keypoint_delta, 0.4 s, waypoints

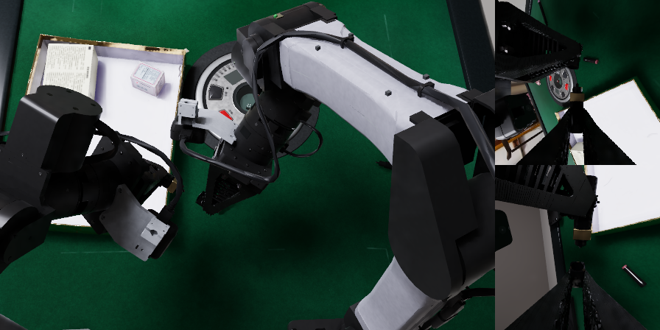R 19 584 178, -47 69 -55, 15 67 72, 15. L -54 567 205, 56 73 39, -49 67 -56, 15. Camera 704, 10 93 37, 99 -11 0

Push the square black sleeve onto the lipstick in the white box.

R489503506502507508498488486 L500500500507490508493510492
